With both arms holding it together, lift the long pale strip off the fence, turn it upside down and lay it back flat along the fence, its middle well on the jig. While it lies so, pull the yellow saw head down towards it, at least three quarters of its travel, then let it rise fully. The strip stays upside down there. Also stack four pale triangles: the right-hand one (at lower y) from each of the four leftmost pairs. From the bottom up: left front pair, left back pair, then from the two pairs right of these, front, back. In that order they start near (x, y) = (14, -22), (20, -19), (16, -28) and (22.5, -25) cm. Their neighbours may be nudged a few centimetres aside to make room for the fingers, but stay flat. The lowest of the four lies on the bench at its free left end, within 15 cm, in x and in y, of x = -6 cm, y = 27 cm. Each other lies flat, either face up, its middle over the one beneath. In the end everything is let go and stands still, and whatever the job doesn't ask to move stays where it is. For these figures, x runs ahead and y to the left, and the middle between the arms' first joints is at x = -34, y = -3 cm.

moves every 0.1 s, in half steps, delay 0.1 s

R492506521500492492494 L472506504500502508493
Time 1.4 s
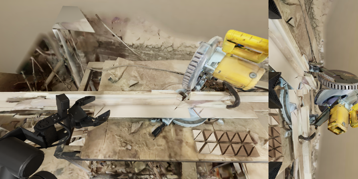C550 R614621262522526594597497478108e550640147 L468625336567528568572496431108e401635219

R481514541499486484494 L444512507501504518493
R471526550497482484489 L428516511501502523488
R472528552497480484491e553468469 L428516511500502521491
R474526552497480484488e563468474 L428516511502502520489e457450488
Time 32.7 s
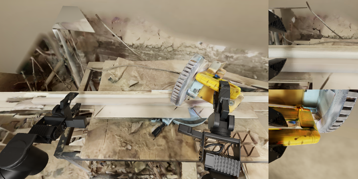C550 R576588327525466591474408472038e606616209 L423641353509540591500592460061e380609220

R470570476505500490490e470556471
R476562482503498491490e471552467
R481556485503498495490
R488540493
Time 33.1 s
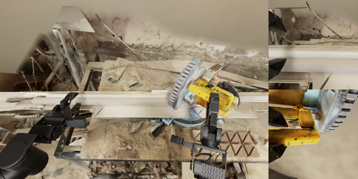C550 R572597323522457588467412465038e602624205 L423641353509540591500592460061e380609220

R488536495499500498490
R488538495
R488538495499500496490
R491536497e484522482
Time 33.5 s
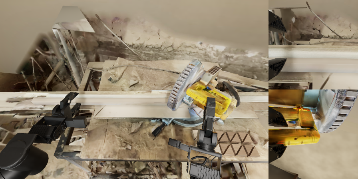C550 R571600321522454586465414463038e600627204 L423641353509540591500592460061e380609220

R491534497498498499490e483524480
R491534499498498499490
R491532499
R491530499498500499490
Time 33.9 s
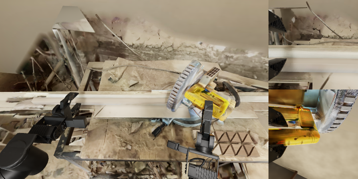C550 R570603320520452585463415461038e598630202 L423641353509540591500592460061e380609220

R492530500
R494524502
R495520504494498502490
R495520504494498502490
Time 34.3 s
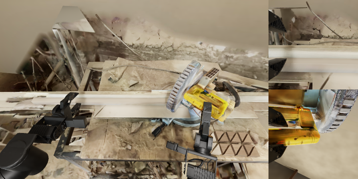C550 R569604320520451585463416460038e597631201 L423641353509540591500592460061e380609220

R495520504494498502490
R495520504494498502490
R495520504494500502490
R497520503494500502490
R495520504494498500490
R495520504494498500490
R495520504e495506491
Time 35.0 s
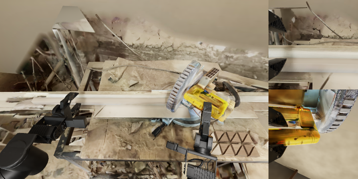C550 R569604320520451585462416461038e597631201 L423641353509540591500592460061e380609220

R495520504e493508492
R497520503
R497520503
R495520504
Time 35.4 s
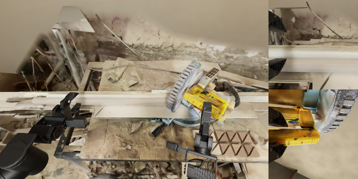C550 R569604320520451585462416461038e597630201 L423641353509540591500592460061e380609220

R512482517486498510490
R527444534477498520490
R539420545475500522490
R544422547475500522490
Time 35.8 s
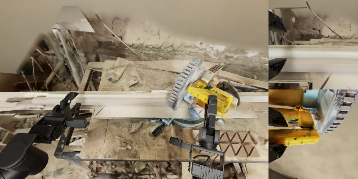C550 R574593325524463590472409470038e601625204 L423641353509540591500592460061e380609220

R547426551475500522490
R549428552475500522490
R554434555475500522490e517454537
R557436558475498522490e512454538
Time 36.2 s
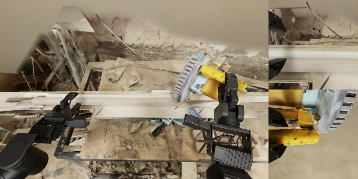C550 R584576335528482594487402486038e606614212 L423641353509540591500592460061e380609220

R557444558477500522490
R557450556479502519490
R551462549482502516490
R544470543484500515490
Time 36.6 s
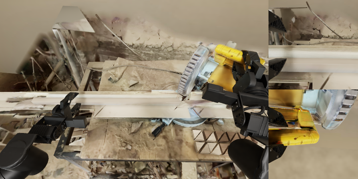C550 R594564346529500596500400499038e608605220 L423641353509540591500592460061e380609220

R533482532489500512490
R523492520492500507490
R517500514493502504490
R514502510495502504490
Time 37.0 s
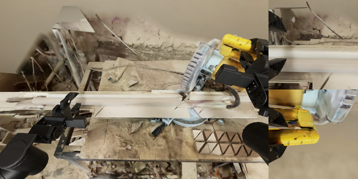C550 R599561351528506596505400505037e608601224 L423641353509540591500592460061e380609220

R511502509495500506490
R511502509495500506490
R511502507495502504490
R511502507495502504490
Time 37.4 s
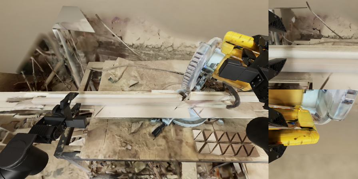C550 R601559353528508596507400506038e608599225 L423641353509540591500592460061e380609220

R508504506
R505506503
R504508501
R504508501
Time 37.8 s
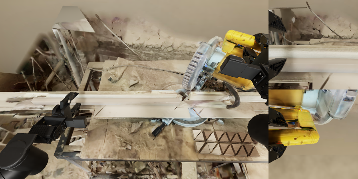C550 R602559354529509595508401507037e607598226 L423641353509540591500592460061e380609220

R504508501
R502508501
R502508501
R502508501
R502508501
R504508501497500503514
R505506503497500503511
R506506505496500501531
R505498503498500501525
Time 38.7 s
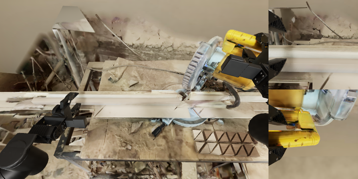C550 R602560354529512595509401509052e608598225 L423641353509540591500592460061e380609220

R494492475500500500517
R486488446500500500506
R481494437501500502500
R481502439499502504500
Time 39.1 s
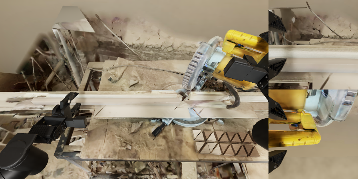C550 R600559346529512595510401509069e609598222 L423641353509540591500592460061e380609220

R484524448499502511500
R484538455500502515500
R488554460497504518500
R486558462498504520500
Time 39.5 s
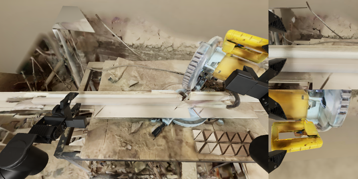C550 R598564337530515594519402510069e610601218 L423641353509540591500592460061e380609220

R486562462498504520500
R486562460496504520500
R486560462496504520500
R485560463498504520500e482548489
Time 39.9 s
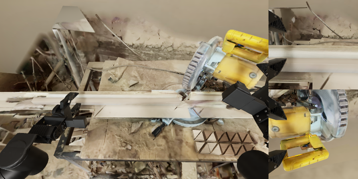C550 R596577328531522593535407510069e609608215 L423641353509540591500592460061e380609220

R485562463498504521500e475556487
R485568465497504524500
R489562464496504522500
R487562464496504522500
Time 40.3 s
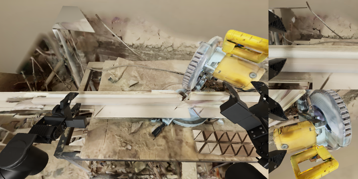C550 R594589321530528591550414510069e605617212 L423641353509540591500592460061e380609220

R490562466498504521495e463562476
R488564466498504521495e453572470
R493572464497504524500
R494566466497504524500
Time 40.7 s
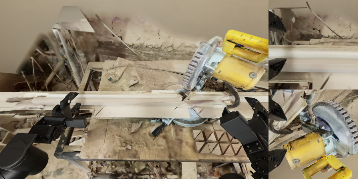C550 R593601314529533590562422508065e598628207 L423641353509540591500592460061e380609220

R496566466497506524500
R496564468497506524500e435564457
R496566468497504524500e420570451
R500572466497506526500
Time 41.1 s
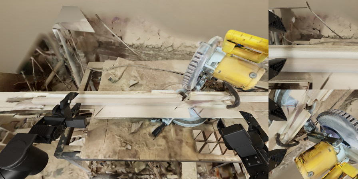C550 R592612309527538589573432508065e590637200 L423641353509540591500592460061e380609220

R502568464497508526500
R500566465497506524500
R500564466497506524500e407542449
R502566464497508524500e403536450
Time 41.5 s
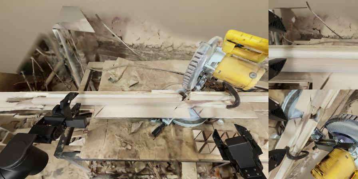C550 R592625303523543587583445506065e576646189 L423641353509540591500592460061e380609220

R502572464497508526494
R502568464497506524494
R505564463497508524495
R505562463497508524500
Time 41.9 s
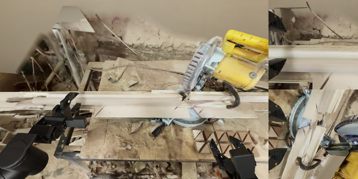C550 R591640296518549585592462502060e558651178 L423641353509540591500592460061e380609220

R503564463497508524500e459498454
R503566463496508522500e467494454
R505562463496508520500
R506564465496508522500
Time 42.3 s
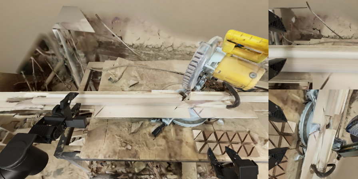C550 R591651290514552584597476499059e550650171 L423641353509540591500592460061e380609220

R506542477498504513500
R504538478498504513500e505490469
R500538479498504515500e510490465
R508540472495506512500
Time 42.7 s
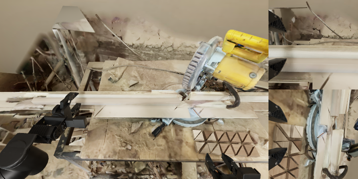C550 R591661285509555583599489496059e545649166 L423641353509540591500592460061e380609220

R504524484498502507500
R501520489498502507500e511492480
R501520489498502507500e516492478
R506520486497502505500
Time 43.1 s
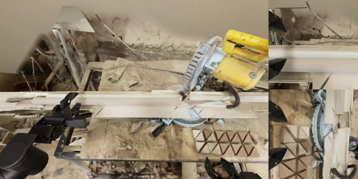C550 R591665283508556583600494495059e545648162 L423641353509540591500592460061e380609220

R503518489
R501516491499502504500e511492482
R500514492e519490480
R505514488497500503500
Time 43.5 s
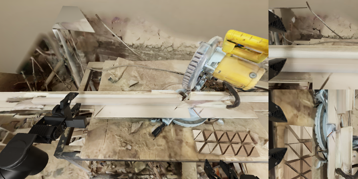C550 R591668282507556582600498493059e546647160 L423641353509540591500592460061e380609220

R501514491499500504500
R502510493
R499508496e515494487
Re520494490
